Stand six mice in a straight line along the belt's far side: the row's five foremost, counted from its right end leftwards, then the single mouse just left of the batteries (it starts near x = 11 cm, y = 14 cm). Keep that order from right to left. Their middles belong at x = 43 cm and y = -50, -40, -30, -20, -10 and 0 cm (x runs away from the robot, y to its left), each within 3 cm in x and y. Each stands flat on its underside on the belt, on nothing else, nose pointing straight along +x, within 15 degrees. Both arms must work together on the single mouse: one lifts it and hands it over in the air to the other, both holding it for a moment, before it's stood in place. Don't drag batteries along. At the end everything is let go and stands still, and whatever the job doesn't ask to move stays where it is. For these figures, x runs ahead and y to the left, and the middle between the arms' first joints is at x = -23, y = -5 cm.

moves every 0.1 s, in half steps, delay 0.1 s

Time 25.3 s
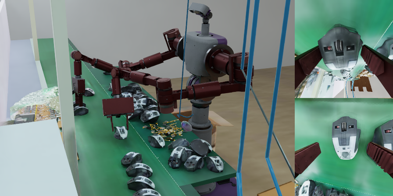C520 R391694748500599483458515589088e464659799 L462693655512589456597500525070e516625625

R568474420501482506500e524524453 L493472505502440502500
R573482417501478506500 L491486507502434502500
R575484416501478508500 L492492509504430503500
R573484415501478508500 L493492507504426503500
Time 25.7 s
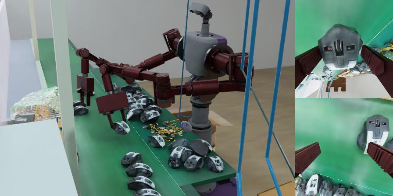C520 R405688732497599483446513583088e467662791 L460688655528590466575501566070e515622633

R573484417501478506500 L491494507504426503500
R575484417501478506500 L488496508502426502500
R575484416499480508500 L489496506502426502500
R574484413499480508500 L490494509501424504500e496488475
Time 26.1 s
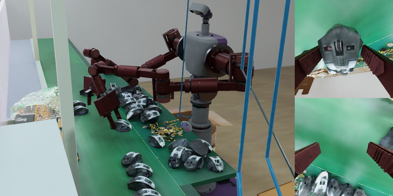C520 R423684712494598483431508572088e473664780 L458687657540591490521501598070e515620639

R573484415499478508500 L489494506501424504500e496492426
R575482416499478508500 L488496500501426504500
R575482416499478508500 L488496500499426504500
R575482416499478508500 L488496500499426504500
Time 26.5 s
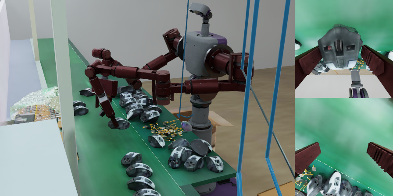C520 R438681694492598481420505560088e478664770 L455685658535593512463502593070e516619625

R573482415499478506500 L487496502499426504500
R573482417497478506500 L488496500499426504500
R560486431497482506500 L490498500500434502500
R550488444497486506500 L492498499500444502500
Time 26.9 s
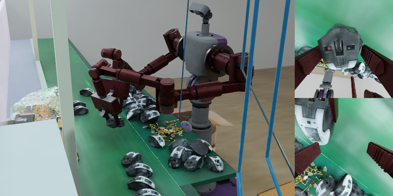C520 R452677680490597478413502548088e482662761 L453685659523594526423501564070e519623609

R533492461499490504500 L494498499500462502500
R523494473500492502500 L496500497500478502500
R510496488 L498500500500490500500
R503500496
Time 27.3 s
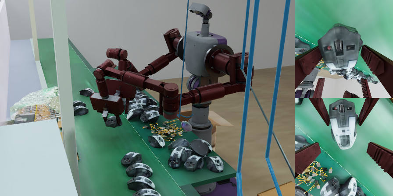C520 R458676672490597476409501542088e485661756 L452684659515594530410501543070e522625600

hold
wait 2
R497506493
R492514486500498500500
R488526476500494500500
